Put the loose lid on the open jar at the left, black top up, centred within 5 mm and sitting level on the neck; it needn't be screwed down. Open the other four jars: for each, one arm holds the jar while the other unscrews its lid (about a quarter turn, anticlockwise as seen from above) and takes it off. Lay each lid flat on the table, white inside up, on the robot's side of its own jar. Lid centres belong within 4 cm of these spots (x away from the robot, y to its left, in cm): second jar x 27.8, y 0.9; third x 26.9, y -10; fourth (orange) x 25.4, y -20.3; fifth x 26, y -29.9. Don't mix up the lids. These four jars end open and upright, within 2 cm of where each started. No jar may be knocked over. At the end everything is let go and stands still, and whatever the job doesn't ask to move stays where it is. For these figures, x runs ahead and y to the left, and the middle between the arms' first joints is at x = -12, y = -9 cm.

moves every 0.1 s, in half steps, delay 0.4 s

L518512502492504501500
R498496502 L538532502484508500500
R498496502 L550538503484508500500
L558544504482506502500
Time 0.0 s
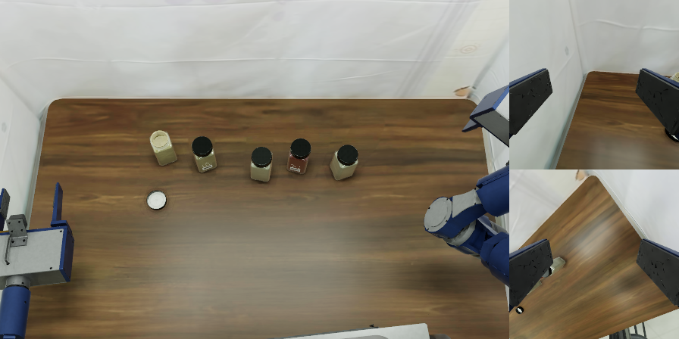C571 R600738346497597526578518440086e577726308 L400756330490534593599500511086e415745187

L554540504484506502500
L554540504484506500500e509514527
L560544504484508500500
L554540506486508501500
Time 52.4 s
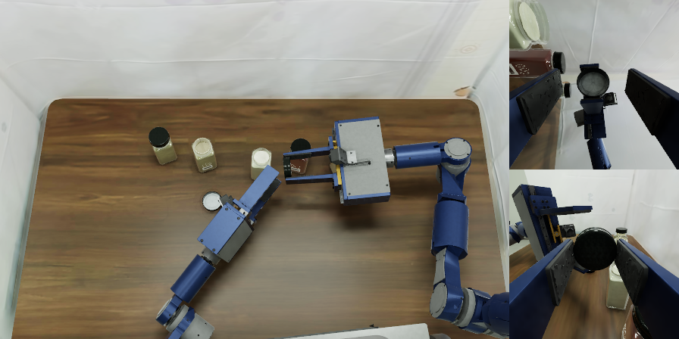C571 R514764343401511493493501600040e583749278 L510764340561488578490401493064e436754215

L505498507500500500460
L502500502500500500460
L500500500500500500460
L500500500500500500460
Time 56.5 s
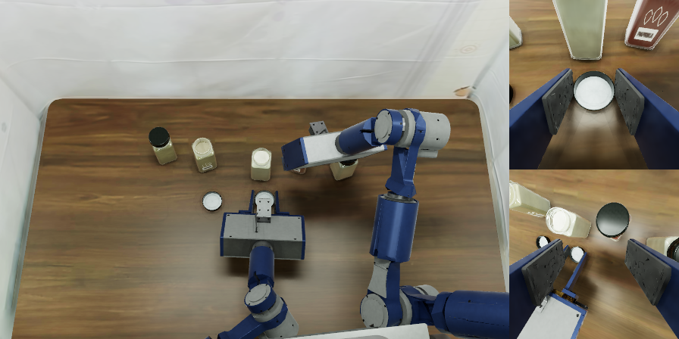C571 R522769348470594515594526523061e551732276 L505797339504567574600500495043e452750230

R501500506480522480500 L518484502e535480488
R501500506482520482500 L519486506506500499500e530482485
R501500506484518484500 L521490506512498497500
R501502508491510491500 L523494508516500500500
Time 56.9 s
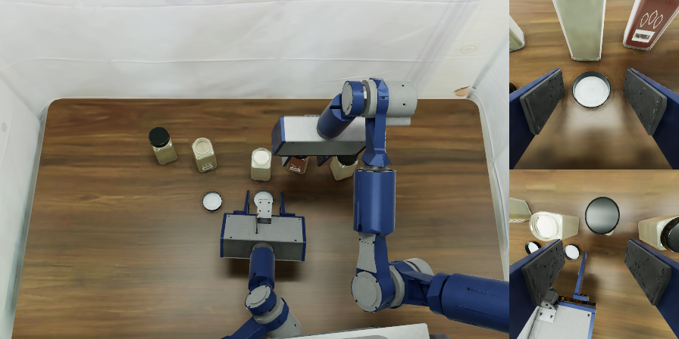C571 R522770349486599504599514504061e547723284 L506795338504567574600500495060e456749227

R501502510 L523496510518502500500
R501502508 L523494512518502500500e502500502
R501502508 L521494512518500502500e506496501
R501502506 L513496507510500501500
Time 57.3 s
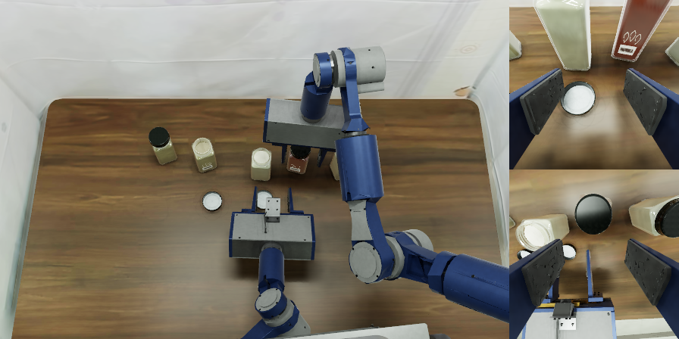C571 R522770350498600491599501489061e545714292 L510792339504563578600499496060e460746225

R501500506 L511496507510502501500
R501500506 L513494509514500499500
R501500506 L513496507512500499500
R499498506 L511494509510500499500e506496503
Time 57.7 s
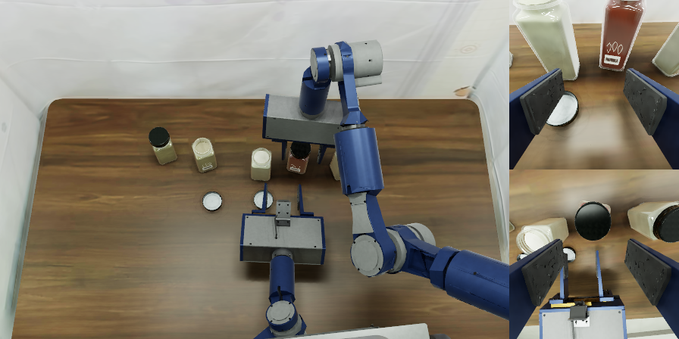C571 R522771352499600491599500488061e546712294 L515792341504553585600500495060e459747226

R499498506 L511492509510500501500e508496501
R501498506 L509494507510500501500
R502498504 L508496505508502499500
R501492508 L509488513512502499500
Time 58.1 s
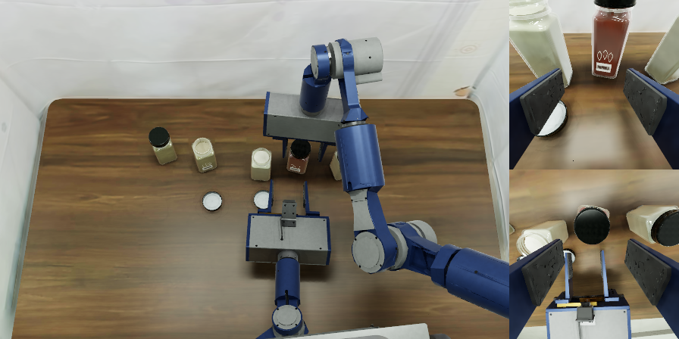C571 R523771353499600491599500488061e546712295 L517791343505545589600499495060e458747229

R501486514 L510486515514500499500
R500484516 L512482517508500501500e515490514
R502484516 L514482520e521486506
R501492510 L509488511
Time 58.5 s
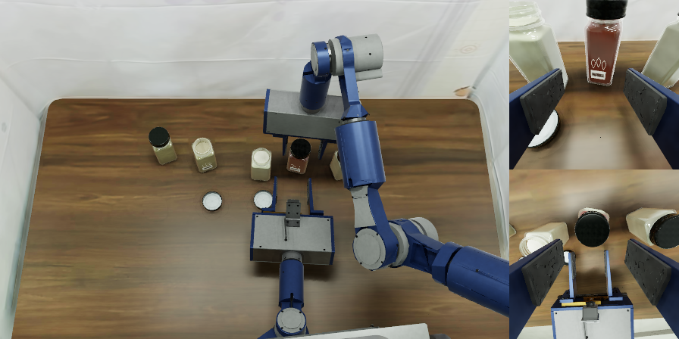C571 R523771354499600491599500488061e546711296 L519790344505540591600499495060e459747231

R500498504 L502496502
hold
hold
hold
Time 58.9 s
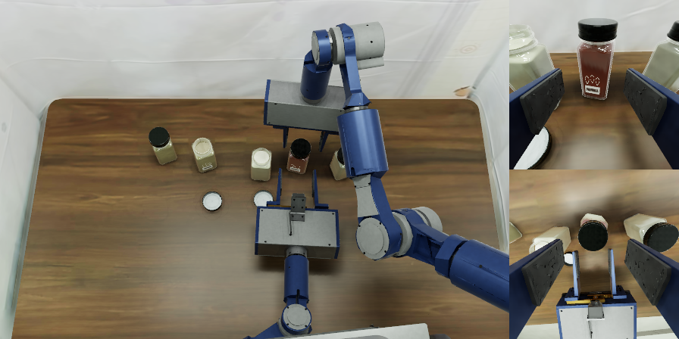C571 R523767357499600491599500488061e547708299 L522786348505534594600499495060e461746234

R500510500 L501506510
R500518502 L504512519
R500522502 L503512524
R500522502 L503510524
R500522500 L501508524
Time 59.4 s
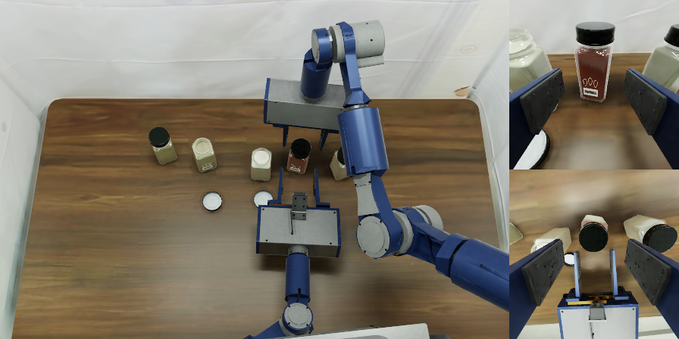C571 R523767357499600492599500488061e547708299 L522786348505534594600499495060e461745235

R498522500 L501506524
R498522500 L501506524
R500522498 L501506524
R500518498 L502504520
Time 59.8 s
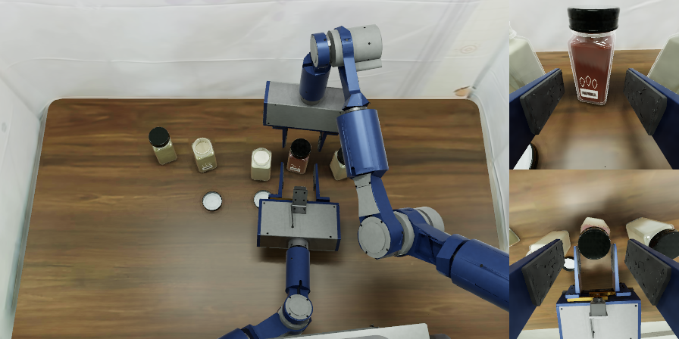C571 R523772358499600492599500488061e548709299 L523789352506535594600500494060e462744241

R500514498 L500502518
R500508500500500500460 L499502510502500500460
R500502500500500500460 L500500504502500500460
R500500500500500500461 L500500500500500500460
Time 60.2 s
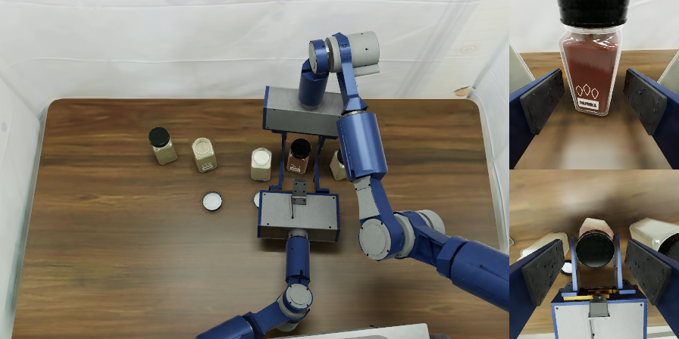C571 R522776358499600492599500488061e549710299 L523791357506535594600500494060e462743246

R500500500500500500461 L500500500500500500460
R500500498500500500461 L500500500500500500460
R500500500500468500490
R502500500500436500490
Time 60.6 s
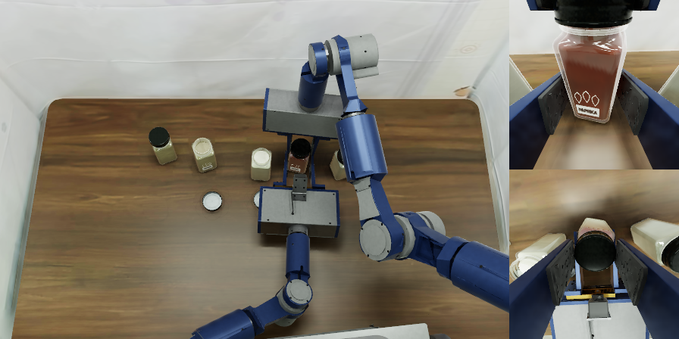C571 R522777358499600492599500488040e549711299 L523791359506534594600500494044e462742249

R502500500500412500490
R504500500500396498490
R504500502500394498490
R502500502500394500490
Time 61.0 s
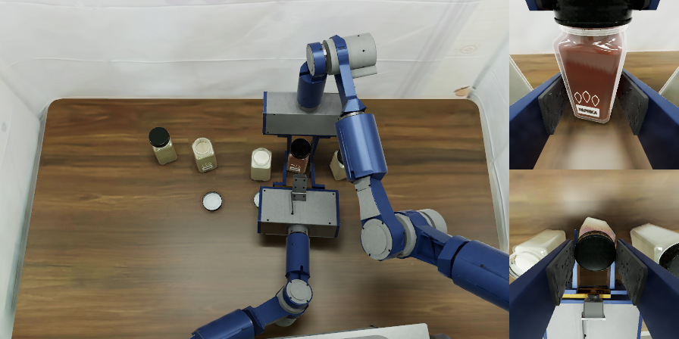C571 R522777358500600492600500504040e550711300 L523791359505534594600500494044e462742249

R502500502500396500490
R504502502500394500490
R502500500500394500490
R502500500500396498490
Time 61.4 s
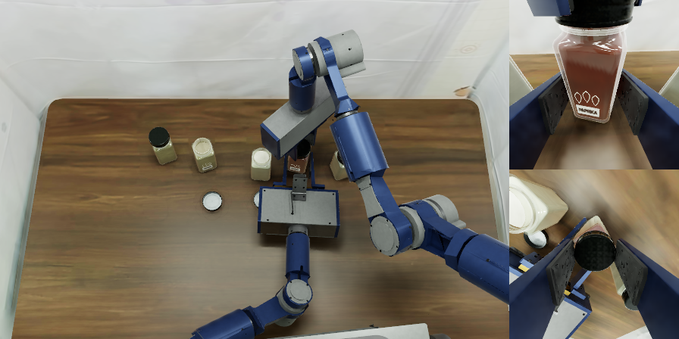C571 R522777358506600494567500574040e554712302 L523791359505534594600500494044e462742249

R504496500500426498490
R502492502500454500490
R502486502500472500490
R500478502500480500490
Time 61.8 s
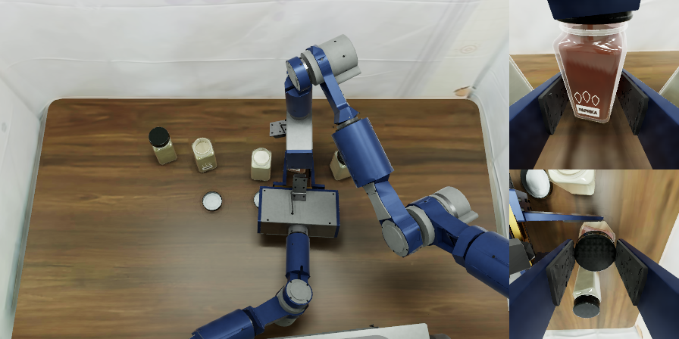C571 R522777358508600501493500600040e559716303 L523792359505534594600500494044e462742249

R504480500500490500490 L500500500500500500518
R504484498 L500500500500500500518
R506488499499504512490 L501494490500500500512
R506490497496508522490 L500488480
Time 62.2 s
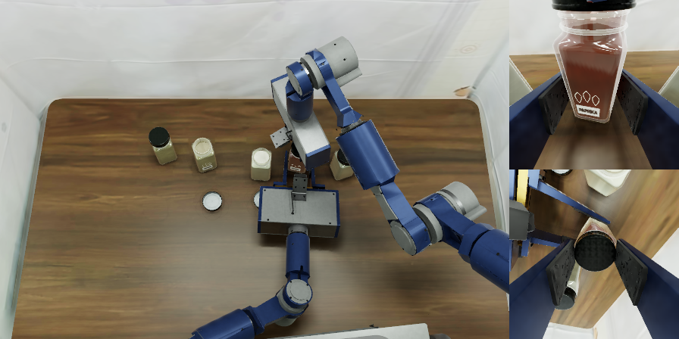C571 R523776358508600503462500592040e562717304 L523791359506534594600500494044e462742249

R513494495493512527490 L501490474495502487500
R510494497493514531490 L501490474491504475500
R510494497495516532490 L499492474489508469500
R511494495495516532490 L501492474487508467500
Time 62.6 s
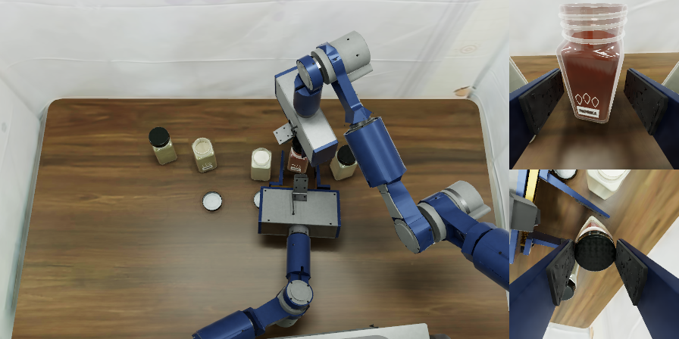C571 R523771358502600503460498591040e564719305 L524790358506533594600500494061e462743247

R511496493493514531490 L501492472486508464500
R511496495493514531490 L501492474488508465500
R511496493493514531490 L501490474488508465500
R511496493493514531490 L503488474488508465500
